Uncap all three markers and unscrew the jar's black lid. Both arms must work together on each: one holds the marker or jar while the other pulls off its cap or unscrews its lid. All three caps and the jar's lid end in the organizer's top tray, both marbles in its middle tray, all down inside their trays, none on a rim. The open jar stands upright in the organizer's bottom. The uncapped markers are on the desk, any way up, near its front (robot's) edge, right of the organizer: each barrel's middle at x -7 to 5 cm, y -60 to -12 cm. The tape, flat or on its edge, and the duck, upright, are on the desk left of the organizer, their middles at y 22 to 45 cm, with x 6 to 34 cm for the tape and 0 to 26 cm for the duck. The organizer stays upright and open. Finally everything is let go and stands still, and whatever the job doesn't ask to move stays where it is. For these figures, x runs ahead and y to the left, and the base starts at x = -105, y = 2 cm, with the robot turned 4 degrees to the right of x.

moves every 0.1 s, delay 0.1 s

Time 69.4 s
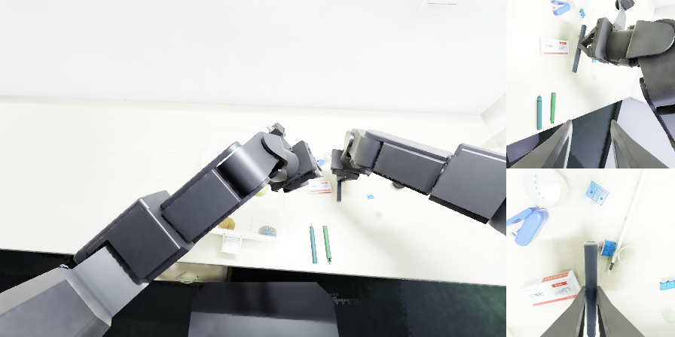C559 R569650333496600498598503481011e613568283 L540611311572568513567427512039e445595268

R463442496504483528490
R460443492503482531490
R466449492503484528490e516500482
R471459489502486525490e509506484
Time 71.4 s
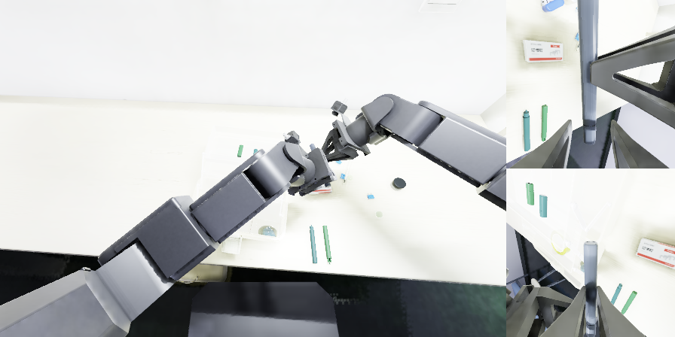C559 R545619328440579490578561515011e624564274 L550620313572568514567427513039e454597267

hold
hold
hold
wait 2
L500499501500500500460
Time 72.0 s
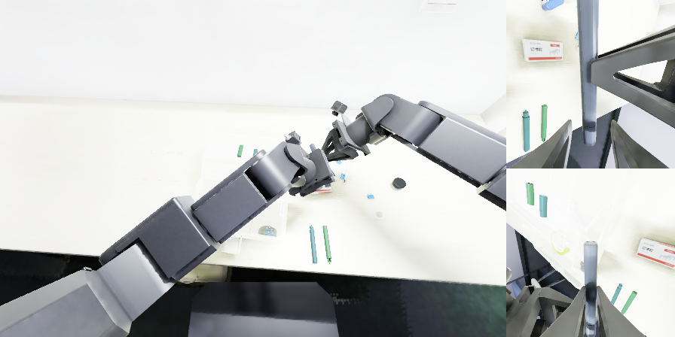C559 R545619328440579490578561515011e624564274 L550620313572568514567427512039e454597267

L500499500500500500460
L500499500500500500474
L500499500500500499488
L500499500500500499488
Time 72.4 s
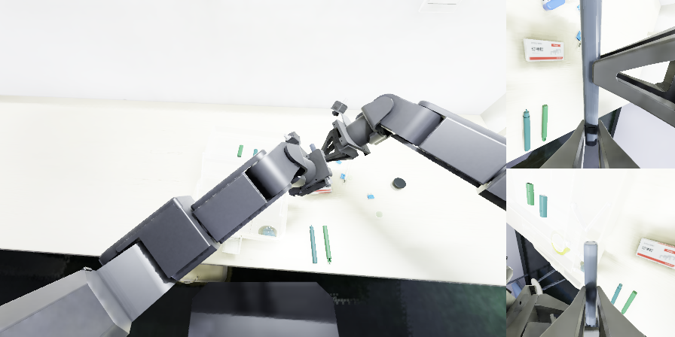C559 R545619328440579490578561515011e624564274 L550620313572568513567427513012e454597267

L500498500500500500488
R498499507 L501498492
R497499515 L503498485
R496501523 L504499475
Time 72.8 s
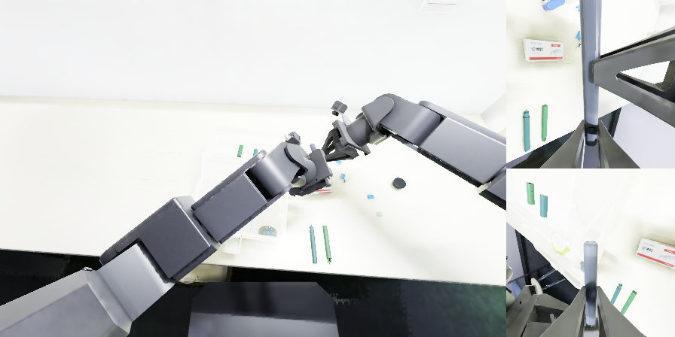C559 R545619327439579489577561516011e624564275 L550621313571569514568427513012e454598267

R497500532 L506498466
R504503525502505495490 L496496473498506502490
R507507506502504493490 L481495494499506507490
R511519472501503488490 L456492530503506514490
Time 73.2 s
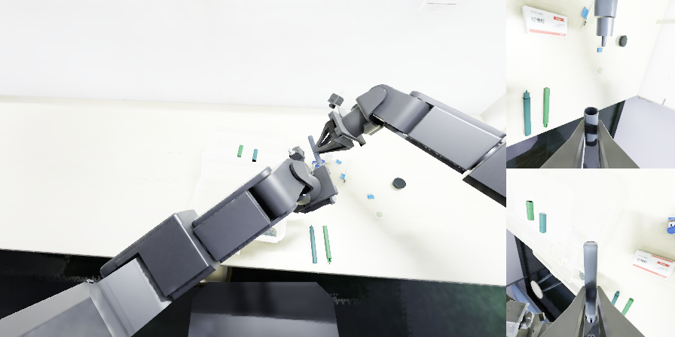C559 R545620335441581491579559514011e621564278 L550622303569572509571430513012e453598265

R517527451501503483490 L437494545504507520490
R522535432499503481490 L428497550504507524490
R520535431499503481490 L429501547502507524490
R515531431500502482490 L428505546501507524490
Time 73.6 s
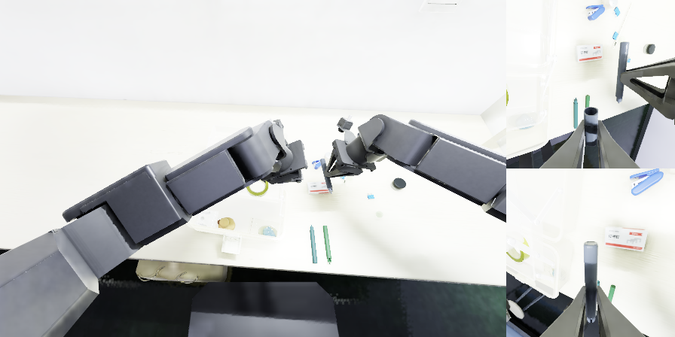C559 R554630319463593498593537506011e626565272 L530619317550586504586450502012e441582283

R516531432500503481490 L425505548501506525490
R516531433500503482490e500519475 L424504549502505525490e477450525
R515530435499502483490e496522476 L425502549502505525490e482453521
R509529449498502489490 L435507539500503521490
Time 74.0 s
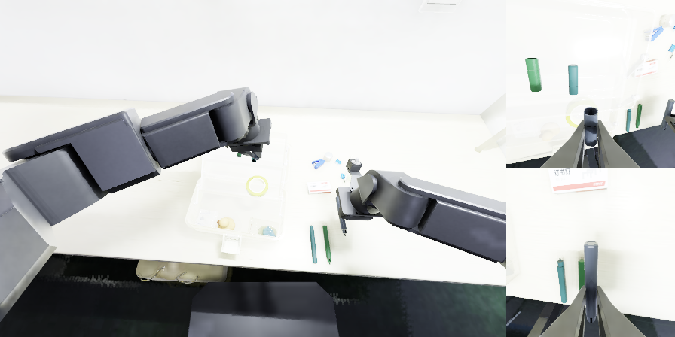C559 R563643297490599503600510499011e627570263 L505620333521598500597479489012e432563296

R503527466498500493490 L442509535501502518490
R500526485500500496490 L461517521500500511490
R498529492 L474524512500498506490
R501528494 L485524505500498503490e502502500
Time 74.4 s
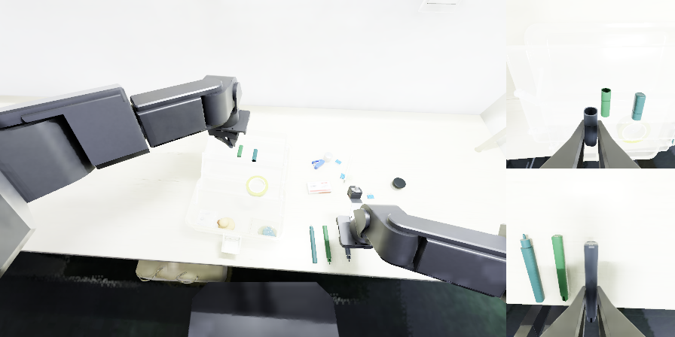C559 R557651285499600503600502497011e618575257 L482623344503600501598497483012e423554301

R503524496 L490525499e504504499
R502515499 L492515497
R500508497 L496506499
R499504497 L499503498
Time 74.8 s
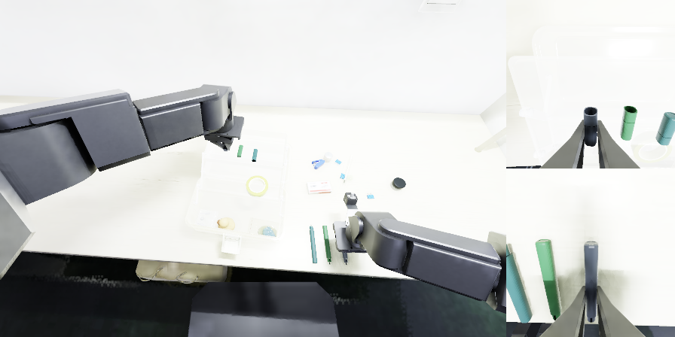C559 R558658285500600502600500497011e616578256 L478629345501600501599500484012e424554301

R499504498 L500502498
R498504498 L500502498
R499504497 L499502498
R499503497 L499502498
R500502498 L499502498
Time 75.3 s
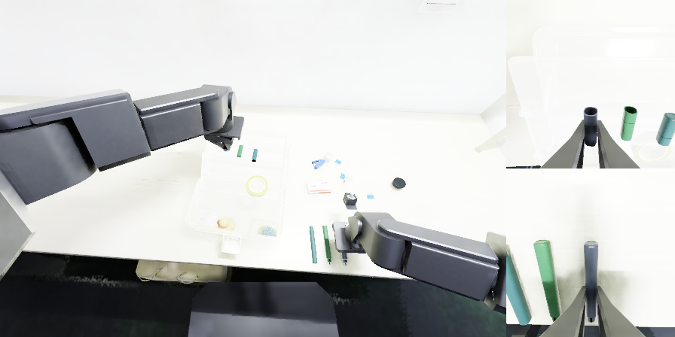C559 R558658285500600502600500497011e616578256 L478630345501600501599500484012e424554301

R500502498
R500502498
R500501498
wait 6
R500501498499500500518 L500499500500500500516
R500501499499500500518 L500499500500500500516
